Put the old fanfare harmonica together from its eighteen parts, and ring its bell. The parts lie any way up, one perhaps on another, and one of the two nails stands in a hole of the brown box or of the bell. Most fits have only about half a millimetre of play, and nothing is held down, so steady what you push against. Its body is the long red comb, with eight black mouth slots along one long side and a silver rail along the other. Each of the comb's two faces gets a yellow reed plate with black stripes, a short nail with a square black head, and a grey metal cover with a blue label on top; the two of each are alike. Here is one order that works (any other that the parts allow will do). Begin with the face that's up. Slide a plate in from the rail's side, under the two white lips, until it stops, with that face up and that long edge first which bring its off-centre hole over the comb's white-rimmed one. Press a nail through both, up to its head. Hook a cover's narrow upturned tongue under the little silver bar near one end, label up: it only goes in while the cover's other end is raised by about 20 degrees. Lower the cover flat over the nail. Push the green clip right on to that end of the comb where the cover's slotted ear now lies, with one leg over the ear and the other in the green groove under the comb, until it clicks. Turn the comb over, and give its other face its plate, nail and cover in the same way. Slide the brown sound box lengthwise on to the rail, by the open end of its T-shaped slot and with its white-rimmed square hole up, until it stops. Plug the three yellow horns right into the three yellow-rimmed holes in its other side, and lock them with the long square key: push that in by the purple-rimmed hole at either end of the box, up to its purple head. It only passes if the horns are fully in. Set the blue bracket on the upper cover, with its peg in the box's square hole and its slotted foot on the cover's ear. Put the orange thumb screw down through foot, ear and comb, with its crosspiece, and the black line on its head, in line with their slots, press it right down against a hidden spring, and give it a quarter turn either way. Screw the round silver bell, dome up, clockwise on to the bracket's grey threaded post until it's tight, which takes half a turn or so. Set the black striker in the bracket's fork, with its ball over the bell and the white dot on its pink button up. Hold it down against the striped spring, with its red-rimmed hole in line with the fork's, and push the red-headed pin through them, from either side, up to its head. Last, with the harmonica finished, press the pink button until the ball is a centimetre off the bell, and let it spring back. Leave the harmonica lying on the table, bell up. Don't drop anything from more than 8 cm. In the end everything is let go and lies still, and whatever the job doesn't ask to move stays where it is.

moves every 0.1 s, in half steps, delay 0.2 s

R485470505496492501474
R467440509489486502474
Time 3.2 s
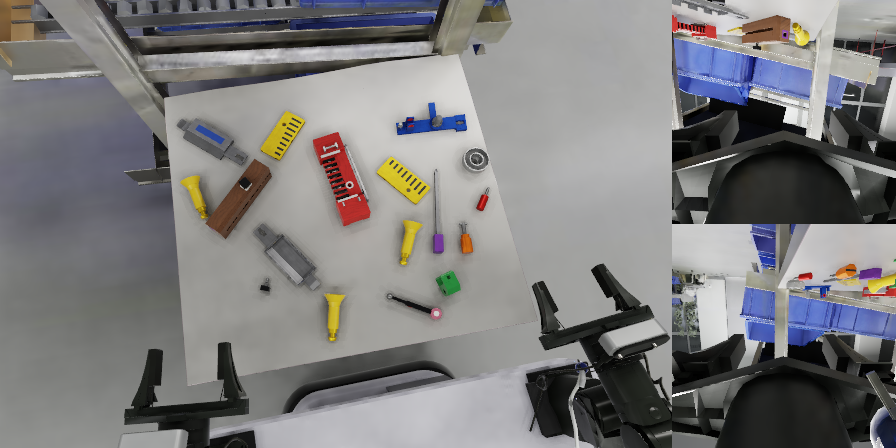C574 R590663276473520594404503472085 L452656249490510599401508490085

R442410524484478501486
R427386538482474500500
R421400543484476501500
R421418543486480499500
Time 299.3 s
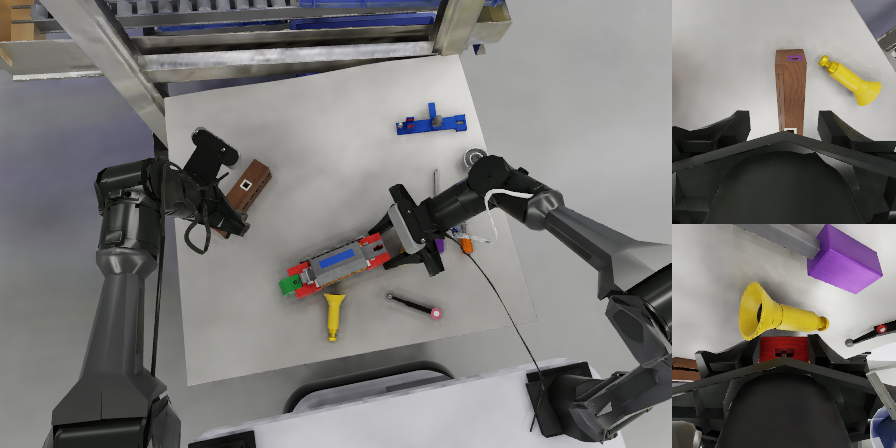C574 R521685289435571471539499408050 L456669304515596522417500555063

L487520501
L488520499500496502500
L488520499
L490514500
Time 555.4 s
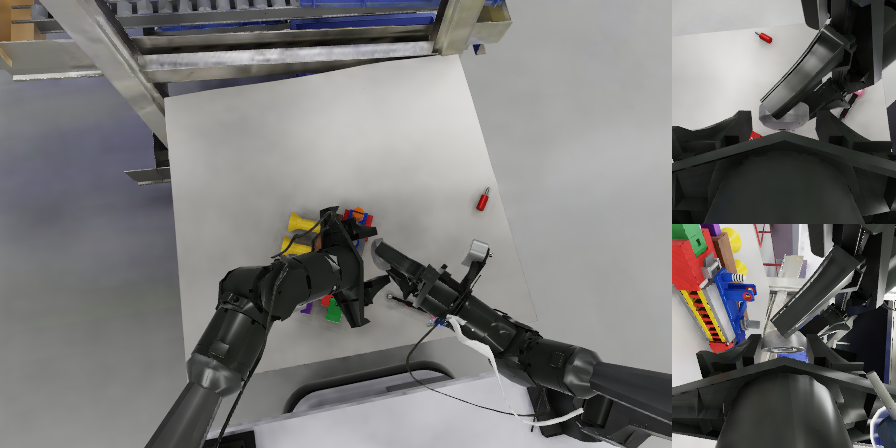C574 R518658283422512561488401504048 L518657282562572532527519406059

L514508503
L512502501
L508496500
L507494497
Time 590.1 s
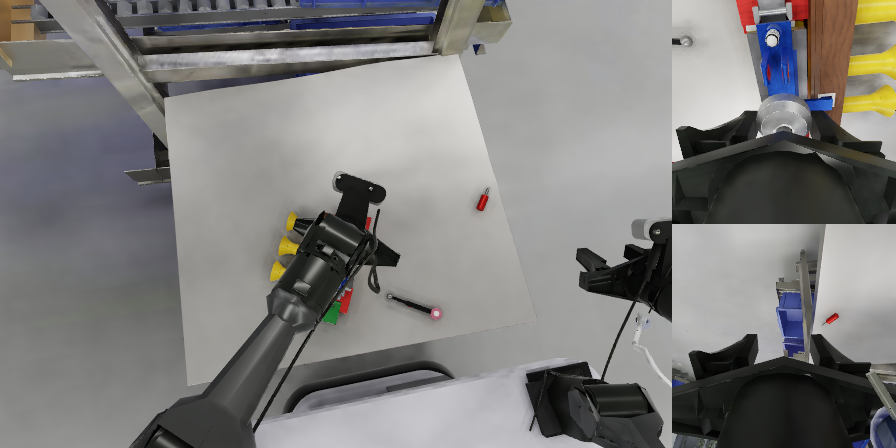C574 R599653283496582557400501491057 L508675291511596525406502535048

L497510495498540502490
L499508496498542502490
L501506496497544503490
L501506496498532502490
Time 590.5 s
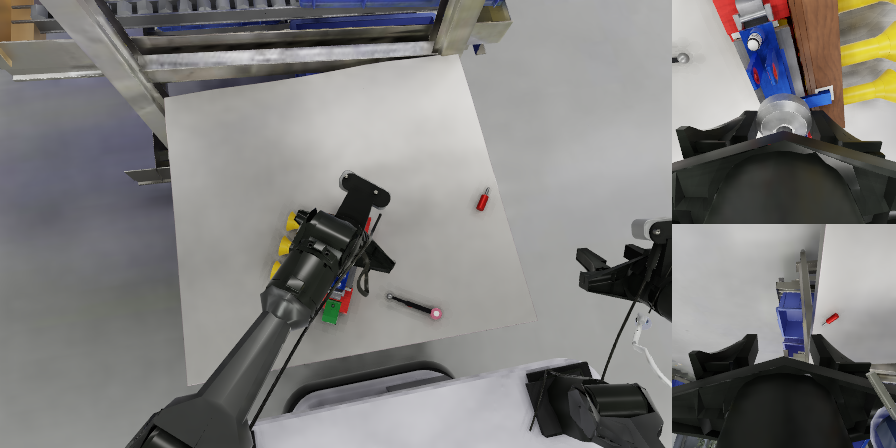C574 R599653283496582557400501491057 L508675291515596523416501554048

L500506498498518502490
L498506500498506500490
L498506502
L498506502
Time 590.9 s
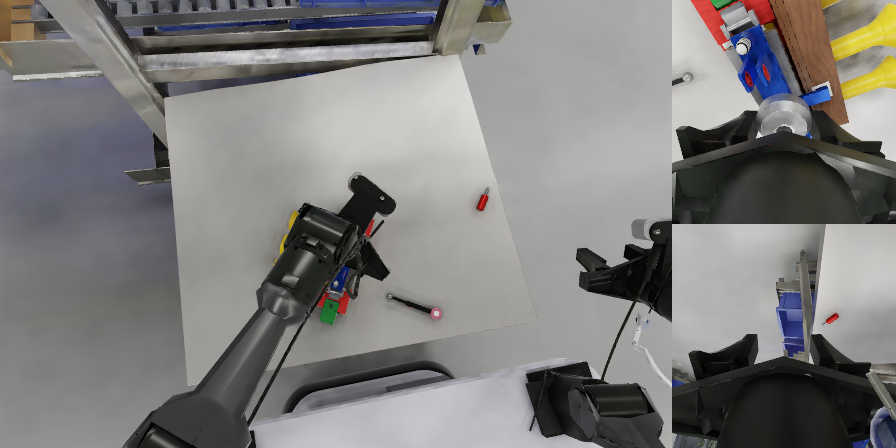C574 R599653283496582557400501491057 L509675290517596521423500564048

L496506501
L498504502
L498504502
L498504502
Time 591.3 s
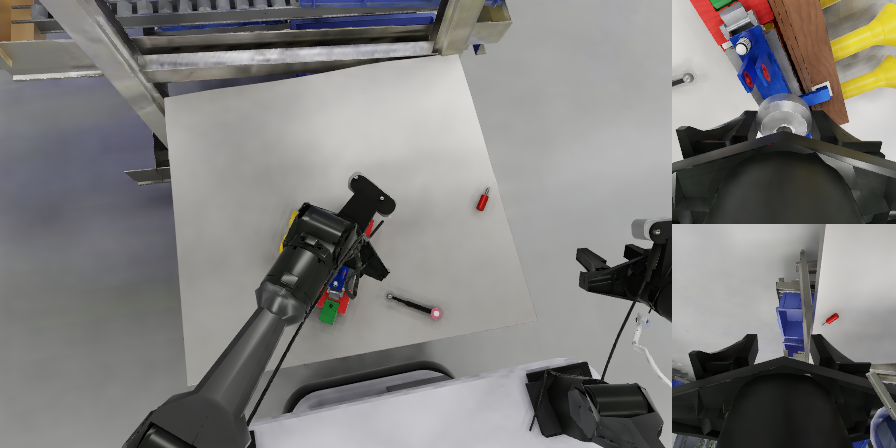C574 R599653283496582557400501491057 L508675290518596520424501565048

L498504500
L498504500
L498504502
L498504500
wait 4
L500502498496512499490
L503502497495524497490
L503502497497534497490
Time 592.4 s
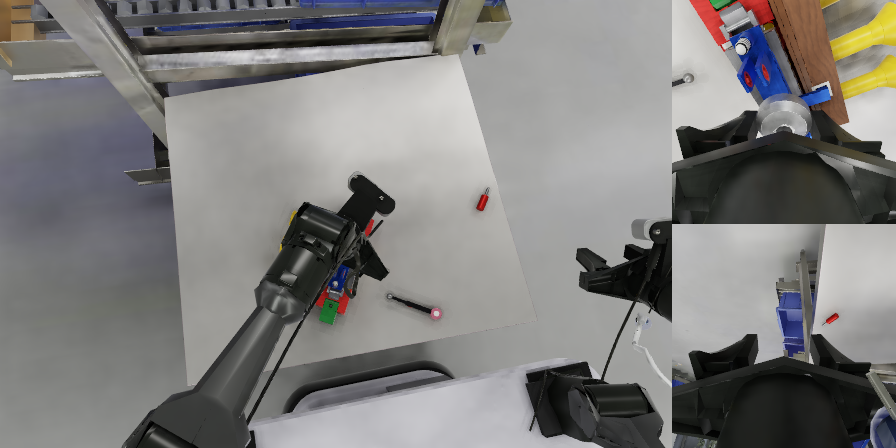C574 R599653283496582557400501491057 L508675290519596519424502565048

L503502497500538500490
L505502495500528500490
L507502495500516500490
L507502497498506500490
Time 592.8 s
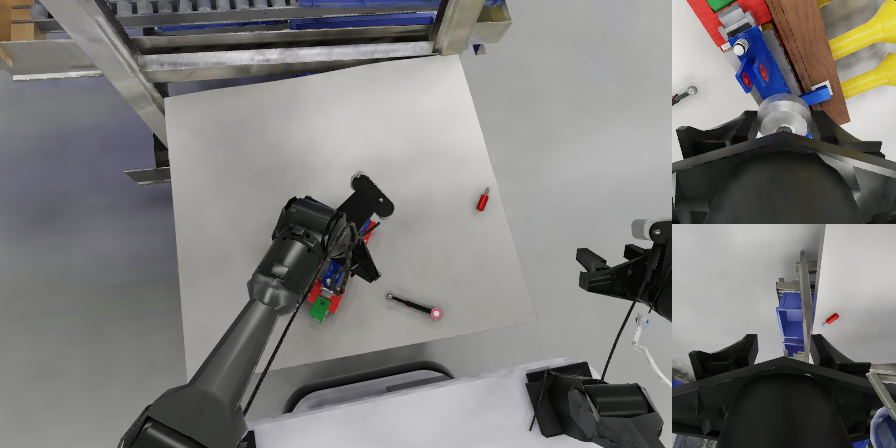C574 R599653283496582557400501491057 L508675290522596515437502578048

L509502498
L509502498
L509502498
L507502497
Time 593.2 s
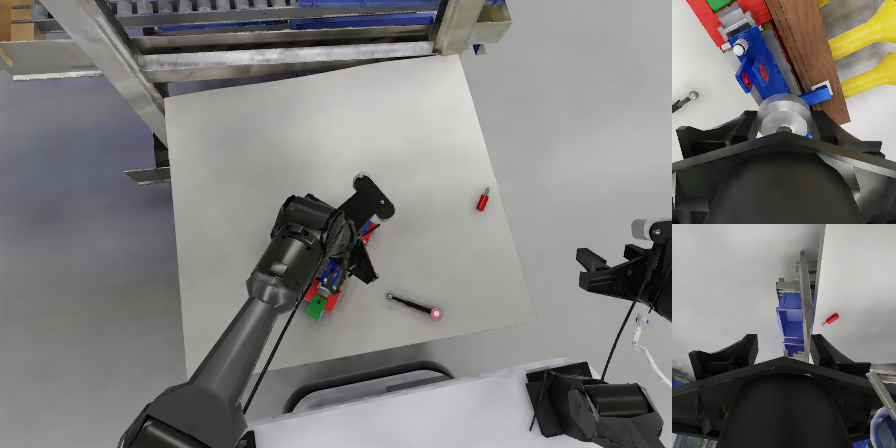C574 R599653283496582557400501491057 L508675290522596515438502578048

L507502497
L507502497
L507502497
L505502497
L505502497
L505502497
L502502498
L502502498
L502500498500500498520
L502498498500500500520
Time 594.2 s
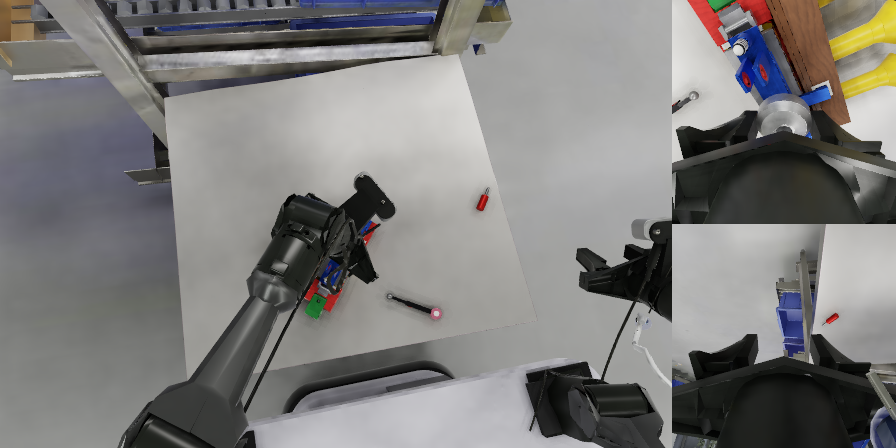C574 R599653283496582557400501491057 L508675290522596514438503579048

L500498498500500500517
L497490495
L497482495
L497482495
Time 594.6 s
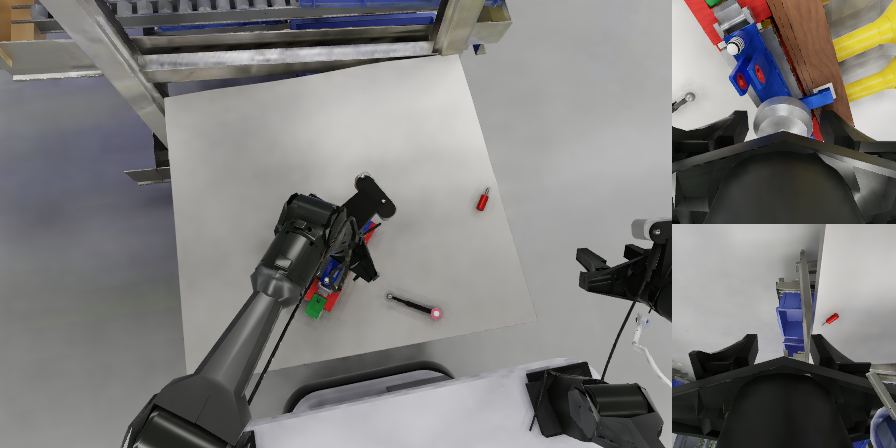C574 R599653283496582557400501491057 L508677291523597513438504579066

L497482495
L497484495
L497484495
L497490495
L497496495
hold
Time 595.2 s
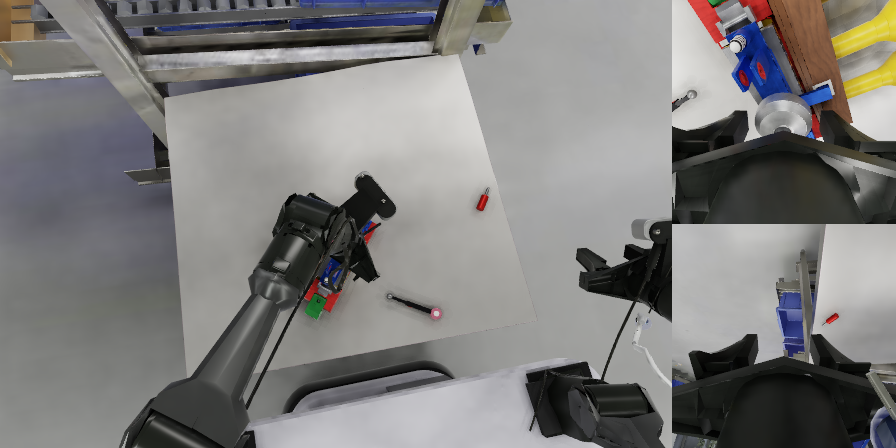C574 R599653283496582557400501491057 L508675291523596514438503579066

hold
hold
hold
R471502510494484499462 L497482497
R445502519490470498462 L495464497
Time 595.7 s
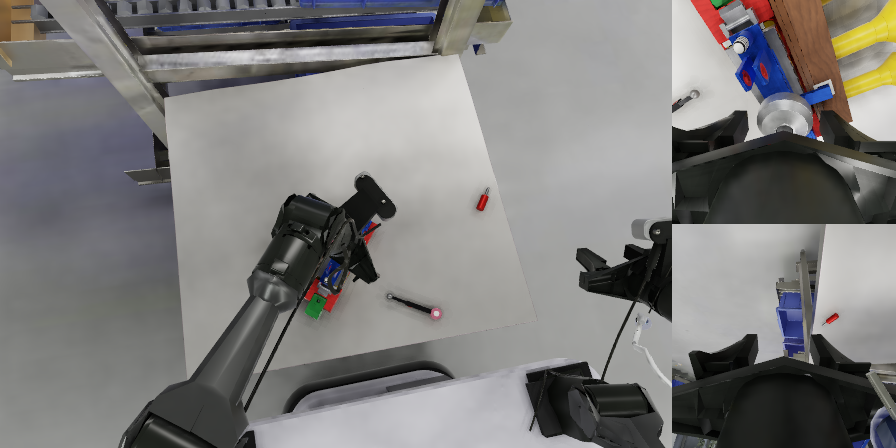C574 R599653283496582557400501491057 L508675290523596514438503579066

R422502522487460495476 L496442489509498504500
R414502520485456493495 L499428485519494508500
R440500512489470494500 L502444490517494508500
R441502506489470494500 L499456477520490512500
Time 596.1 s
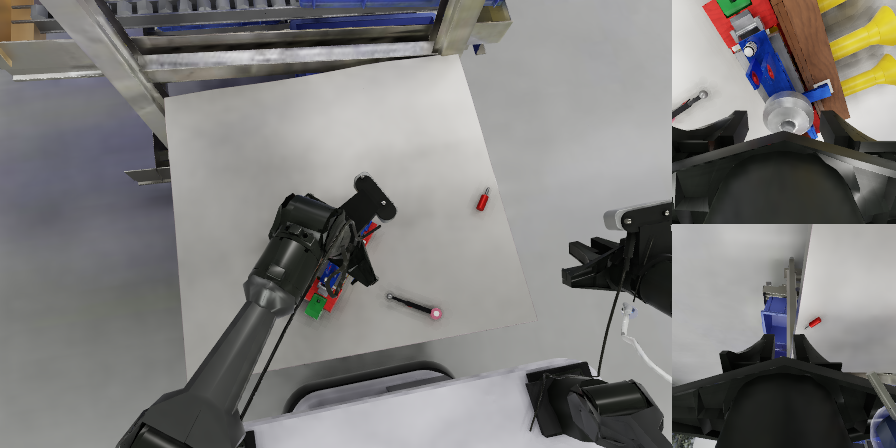C574 R589654286487586549404501472020 L508668288521596517439499579066

R434506502488468491500 L493464464527486518500
R445502500491472492500 L494472470525488516500
R442506496492470490500 L493470474530488513500
R434508492492468490500 L495470476534490511500
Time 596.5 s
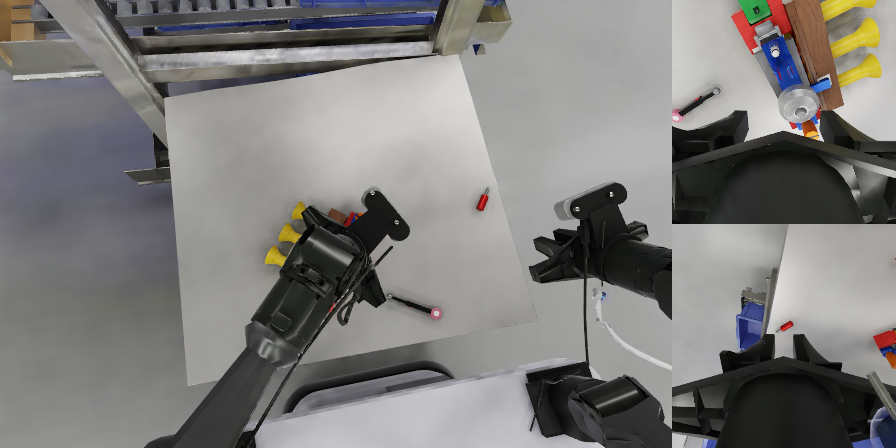C574 R577656288482590540410502456020 L508661281511595528436485576066

R443506490492472490500 L494474482533490509500
R440508485492470490500 L497470485536494506500
R436510482492468490500 L499468485540496502500
R443510482492470490500 L501472488538498502500
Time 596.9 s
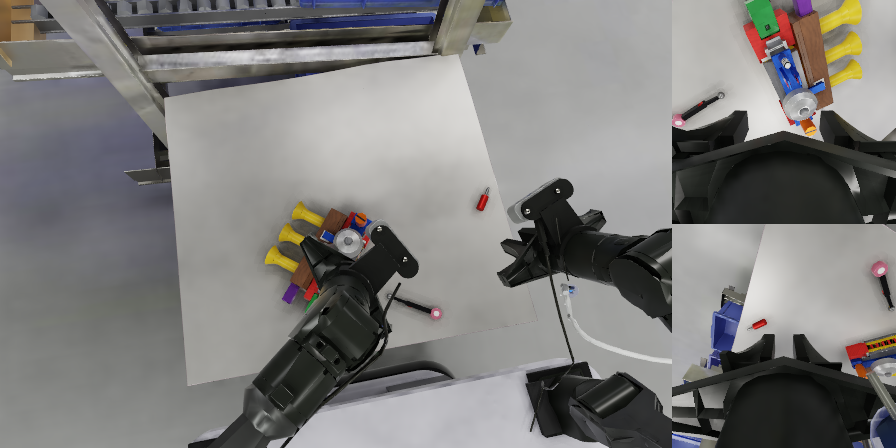C574 R567658288481592533418503443020 L506656274506590542434472569066

R440512475492470488500 L504470491539500498500
R437512470492468488500 L508468491540502496500
R443512469494470489500 L509468494538504496500
R444514466494470489500 L512468492536508493500
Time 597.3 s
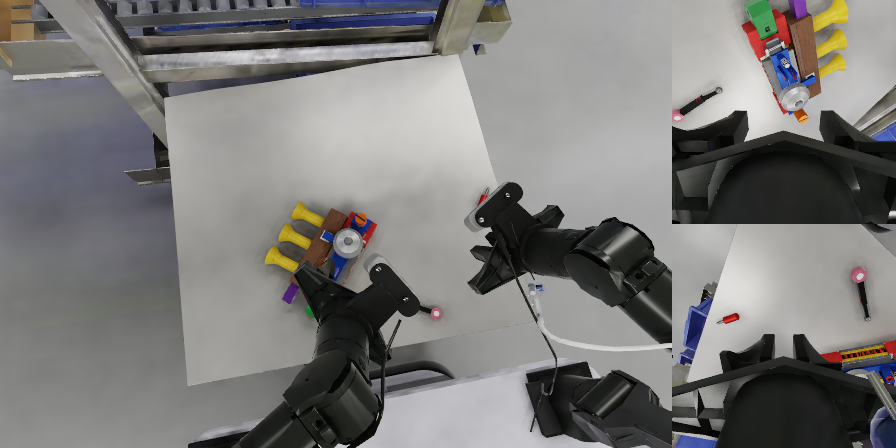C574 R555662285480595525430504429020 L506651268506581558433461562066

R443516459495470487500 L516468491537510491500
R447514460495470487500 L518470494537510491500
R448516454495470487500 L520470492535512489500
R451518451495470487500 L522472490533514489500
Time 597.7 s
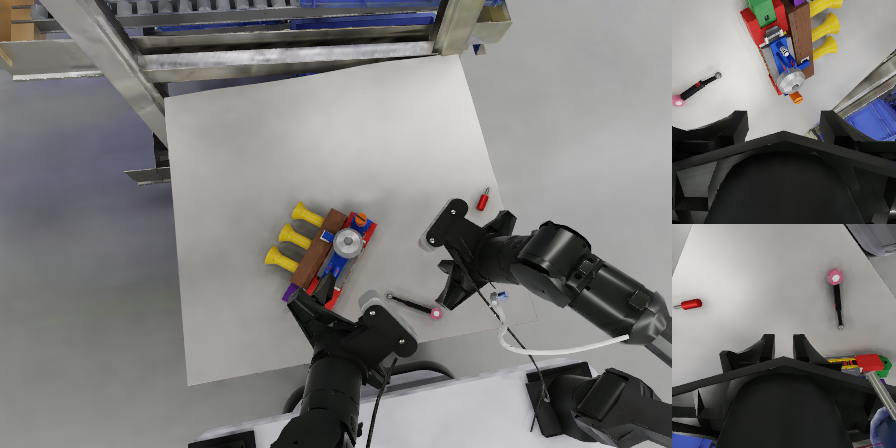C574 R542667280483597517445505417020 L507646263515569571431455557066

R456518450497472487500 L525472489533516489500
R475506464498480489500 L523480499526512495500
R484506468498484491500 L519488508518508500500
R491506474499486494500 L517494514513504505500
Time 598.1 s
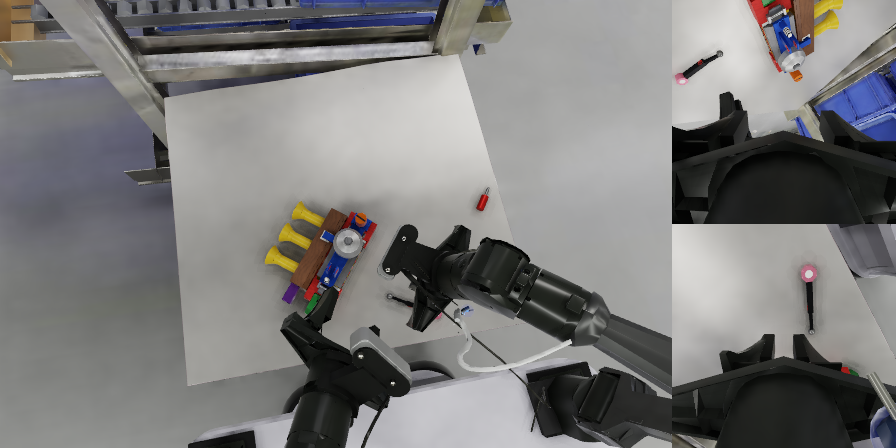C574 R533672273486598513456505410020 L508642260524559577430455556066

R494508472500486492500 L515496515511504506500
R493504474499486494500 L515498517510504508500
R496498481501488496500 L513498517510504510500
R497492485502490498500 L511500515509502508500
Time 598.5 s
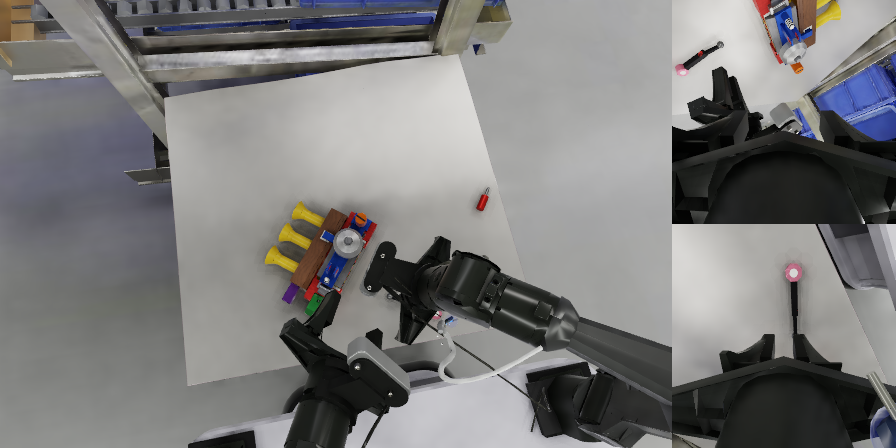C574 R530677270490599510462505408020 L508642259525557578430455555066

R502492490502494500500 L508500512505502505500
R505494495 L505498507
R509496498 L502498502
R513500497
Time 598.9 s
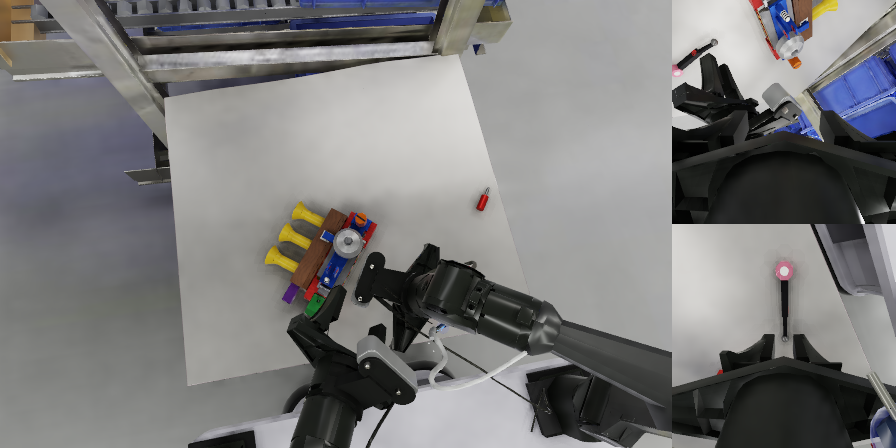C574 R528679268490599509465505407020 L510642261525555580432451555066

R515498495
R515492495
R515488495
R515486495
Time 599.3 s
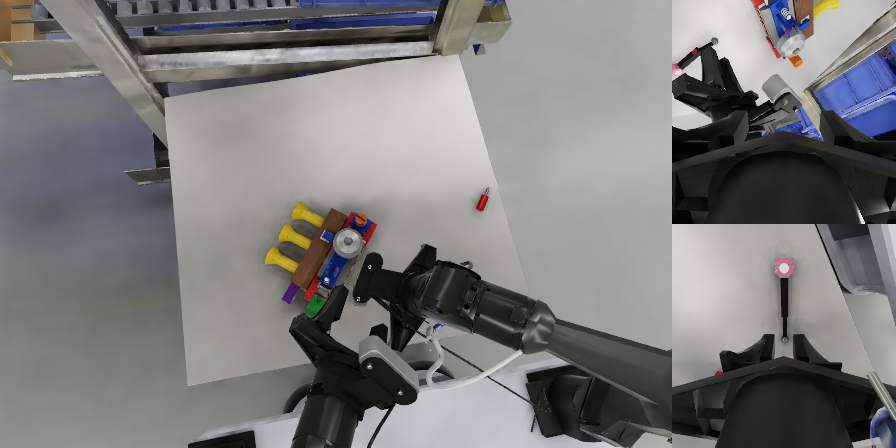C574 R528681269489599510465505406020 L510642261525555580433451555066

R515486495
R516484493
R515484495
R513486497
R509490498
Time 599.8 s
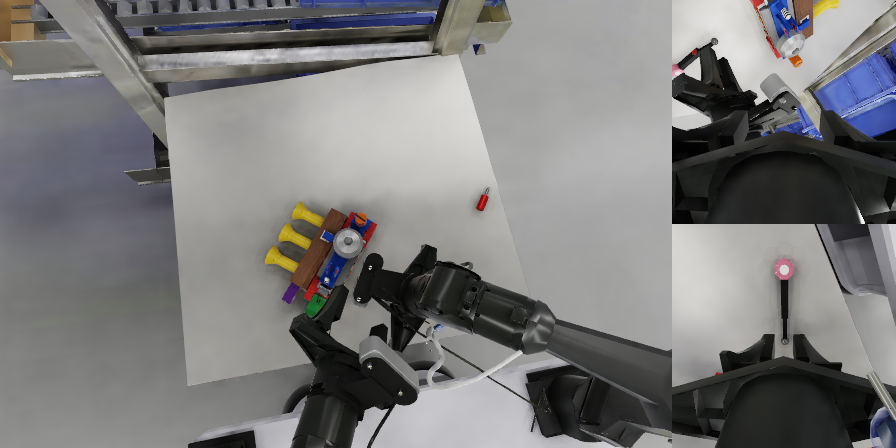C574 R529680268489599510465506406020 L510642261525555580433451555066

R507494497
R504498499
hold
hold
